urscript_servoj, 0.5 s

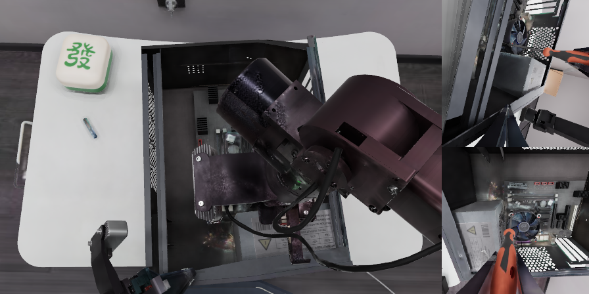R joints 47 99 90 -76 0 -48, 236 -66 232, 3 8 -100, 100 5 3, 22. L joints -66 50 16 1 -5 -91, 131 43 180, 39 -73 -55, 28 -48 83, 0. Camera 158 5 706, 27 -2 -96, -1 -100 1
servoj([0.8140, 1.7282, 1.5763, -1.3294, -0.0051, -0.8299]) # right
rq_move(190) # right
servoj([-1.1462, 0.8691, 0.2838, 0.0189, -0.0914, -1.5902]) # left
rq_move(255) # left

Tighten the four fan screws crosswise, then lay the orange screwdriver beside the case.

servoj([0.8138, 1.7346, 1.5570, -1.3065, -0.0049, -0.8253]) # right
rq_move(255) # right
servoj([-1.1437, 0.8833, 0.2689, -0.0318, -0.0964, -1.5857]) # left
